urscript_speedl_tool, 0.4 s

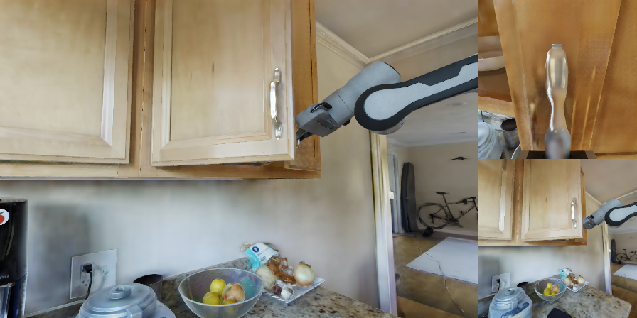R 190 -138 721, -69 50 53, 60 -1 80, 13. Camera 463, 0 -9 100, 100 0 0

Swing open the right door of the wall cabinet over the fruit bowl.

speedl(in_tool([-0.054, 0.035, -0.095, 0.22, 0.00, -0.14]), a=5)
rq_move(255)
